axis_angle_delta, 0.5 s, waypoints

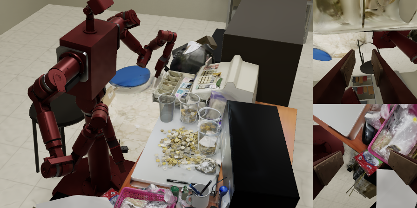R 330 -414 152, 23 1 -97, 62 -78 14, 74. L 189 462 101, -33 -5 -94, 0 -100 6, 25. Camera 880 -1475 1280, -28 78 -56, 94 34 0

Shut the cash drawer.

left position: 0.2 0.6 -3.9; rotation: -0.30 -0.94 -0.17 5.8; gripper: 2.5
